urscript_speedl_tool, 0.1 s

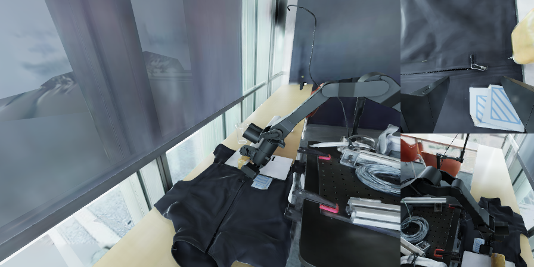R 163 469 568, -40 91 14, 61 15 78, 72. Camera 537, -4 40 91, 99 11 0

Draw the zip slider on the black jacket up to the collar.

speedl(in_tool([0.023, 0.011, 0.058, 0.00, 0.00, 0.00]), a=5)
rq_move(103)
